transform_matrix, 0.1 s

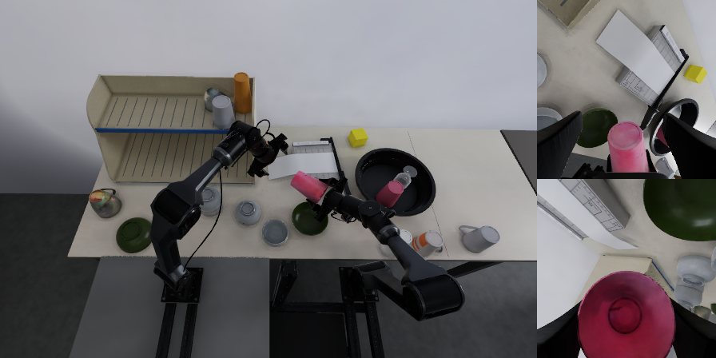R 264 -154 197, 67 49 -56, -73 54 -42, 74. L 345 -8 259, 25 -38 -89, 60 -66 45, 86. Camera -181 33 1017, 52 -2 -86, -1 -100 2
right matrix: -0.096 -0.732 0.675 0.264 -0.690 0.537 0.485 -0.154 -0.717 -0.419 -0.556 0.197; gripper: 0.074
left matrix: 0.761 0.598 0.252 0.345 0.646 -0.661 -0.383 -0.008 -0.062 0.454 -0.889 0.259; gripper: 0.086

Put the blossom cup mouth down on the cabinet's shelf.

right gripper: 0.033
left matrix: 0.737 0.655 0.164 0.329 0.646 -0.613 -0.455 -0.029 -0.198 0.442 -0.875 0.251; gripper: 0.085
